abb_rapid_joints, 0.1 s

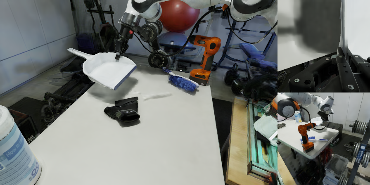R joints -18 46 28 -67 11 117 -14, 782 107 125, 10 48 -87, -19 87 46, 8. Camera 303 751 437, 39 -73 -55, -87 -49 4
MoveAbsJ [-17.8,46.4,27.8,-66.8,10.6,117.2,-13.5], vmax, fine, tool0;
g_MoveTo 7.7;

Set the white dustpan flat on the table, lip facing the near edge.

MoveAbsJ [-21.5,35.8,29.7,-84.2,13.8,123.5,-14.3], vmax, fine, tool0;
g_MoveTo 0.0;
